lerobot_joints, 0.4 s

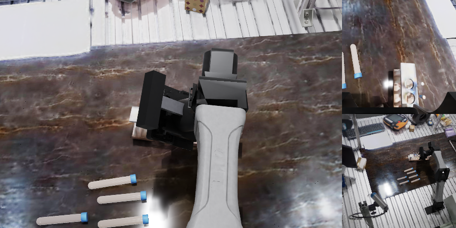R joints -12 134 129 -68 -40 -87, 524 -32 109, 35 58 -73, 94 -23 26, 51. Camera 149 6 805, 50 -5 -86, -9 -100 0
{"j1.pos": -11.6, "j2.pos": 133.7, "j3.pos": 128.6, "j4.pos": -67.6, "j5.pos": -39.7, "j6.pos": -87.3, "grip.pos": 70}

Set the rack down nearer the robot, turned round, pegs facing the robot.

{"j1.pos": -13.5, "j2.pos": 137.4, "j3.pos": 133.9, "j4.pos": -66.4, "j5.pos": -45.4, "j6.pos": -90.6, "grip.pos": 70}
